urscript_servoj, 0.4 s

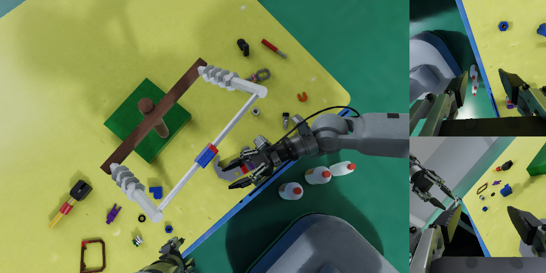R joints -33 40 -34 89 85 -7 -35, 457 14 128, 30 94 -16, 65 -32 -69, 70. L joints -62 -40 118 -108 140 -14 -47, 392 214 143, -5 -25 -97, 97 -25 1, 46. Camera 463 91 957, 14 -13 -98, -67 -74 0
servoj([-0.5677, 0.7028, -0.5984, 1.5479, 1.4784, -0.1302, -0.6128]) # right
rq_move(78) # right
servoj([-1.0872, -0.7054, 2.0553, -1.8821, 2.4364, -0.2515, -0.8221]) # left
rq_move(139) # left

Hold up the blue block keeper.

servoj([-0.4937, 0.8069, -0.6521, 1.5785, 1.2743, -0.1274, -0.3522]) # right
rq_move(82) # right
